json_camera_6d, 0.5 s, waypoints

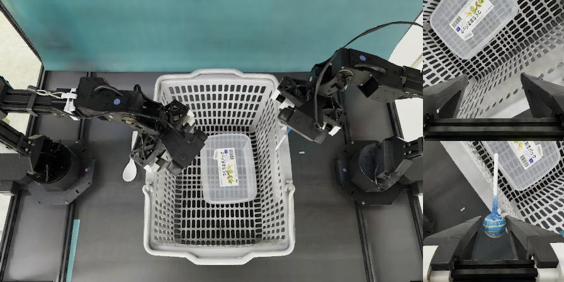R 186 -40 756, -22 46 86, -84 -53 7, 24. L -78 20 759, 27 37 89, -60 79 -15, 65. Camera 992, -1 -40 -92
{"right": {"position": [0.186, -0.040, 0.756], "rotation": [-0.491, 0.713, -0.500, -0.844, -0.532, 0.069], "gripper": 0.024}, "left": {"position": [-0.078, 0.020, 0.759], "rotation": [0.752, 0.492, -0.439, -0.600, 0.786, -0.147], "gripper": 0.065}}

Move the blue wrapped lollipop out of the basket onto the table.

{"right": {"position": [0.289, 0.008, 0.845], "rotation": [-0.086, 0.862, -0.500, -0.993, -0.116, -0.029], "gripper": 0.014}, "left": {"position": [0.003, 0.075, 0.790], "rotation": [0.954, 0.176, -0.242, -0.225, 0.955, -0.192], "gripper": 0.066}}
